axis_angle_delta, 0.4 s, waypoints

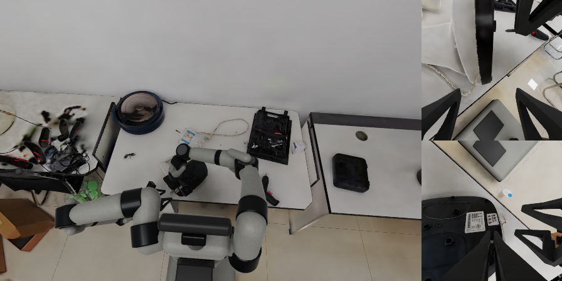R 282 136 168, -12 -1 -99, -67 74 7, 5. L 249 193 104, 52 -75 -41, -66 -66 37, 67. Camera -121 -34 1284, 52 2 -85, 7 -100 2

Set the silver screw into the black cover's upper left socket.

right position: 0.3 0.1 0.2; rotation: 0.34 -0.92 0.20 0.7; gripper: 0.0
left rotation: 0.31 0.80 0.52 0.1; gripper: 6.8
